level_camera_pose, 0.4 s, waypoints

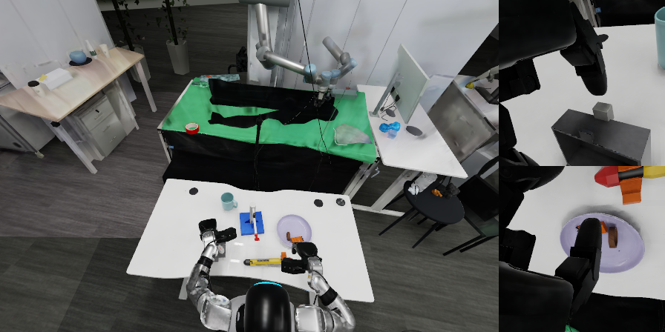R 237 1009 325, -17 98 -6, -26 1 97, 46, tips -11 55 133, -10 111 130, -48 45 62. L -154 1065 460, -2 100 -2, 0 -2 -100, 79, tips 1 -39 133, -1 -131 132, -40 -46 63. Camera 1163, 2 75 66, 100 -2 0
R559752331483598494474501597046t500500500i500500500m500500500 L462766365498600498500498400079t500500500i500500500m500500500

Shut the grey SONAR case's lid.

R559752331483598494474502597052t500501500 L462769368500600499505499400085t500499500i500501500
